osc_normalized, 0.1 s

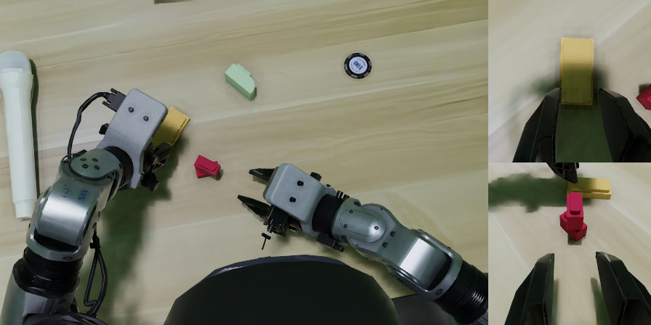R 219 3 48, 46 75 -47, 85 -53 -2, 30. L 295 124 37, 45 -36 -81, -61 -79 1, 29. Camera 112 24 707, 21 -2 -98, -10 -99 0

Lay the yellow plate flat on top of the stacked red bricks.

[0.000, 0.000, 0.000, 0.000, 0.000, 0.000, 0.23, 0.001, 0.002, 0.003, 0.005, 0.003, 0.001, 0.28]
